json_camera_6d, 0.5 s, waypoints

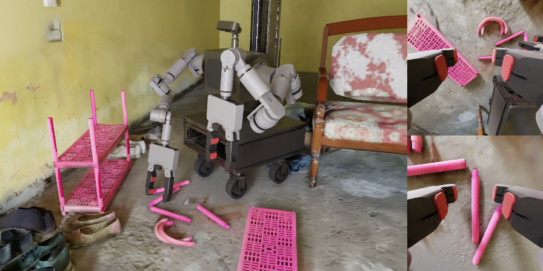R -255 338 1996, -15 98 14, -81 -20 56, 106. L 72 117 1545, -6 93 36, -55 -33 77, 106. Camera 1042, 0 -94 -34
{"right": {"position": [-0.255, 0.338, 1.996], "rotation": [-0.571, 0.026, -0.820, -0.806, -0.204, 0.555], "gripper": 0.106}, "left": {"position": [0.072, 0.117, 1.545], "rotation": [-0.832, 0.152, -0.533, -0.551, -0.329, 0.767], "gripper": 0.106}}

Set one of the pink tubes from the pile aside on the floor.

{"right": {"position": [-0.258, 0.342, 1.997], "rotation": [-0.579, 0.025, -0.815, -0.801, -0.203, 0.563], "gripper": 0.106}, "left": {"position": [0.072, 0.117, 1.545], "rotation": [-0.833, 0.151, -0.533, -0.551, -0.329, 0.767], "gripper": 0.106}}
